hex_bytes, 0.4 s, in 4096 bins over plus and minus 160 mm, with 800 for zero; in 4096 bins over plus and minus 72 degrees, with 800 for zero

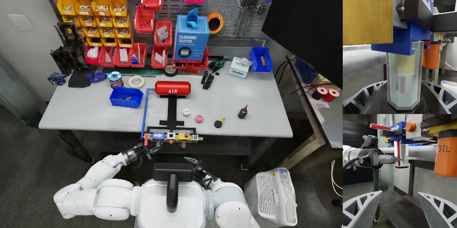R 76 1137 439, -80 0 60, 60 0 80, 44. L -61 1112 547, 88 -1 48, 48 0 -88, 39. Camera 1061, 1 83 56, 100 -1 0

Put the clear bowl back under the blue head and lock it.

80080080080080080068C8077FF7FD9B58007F9FFF
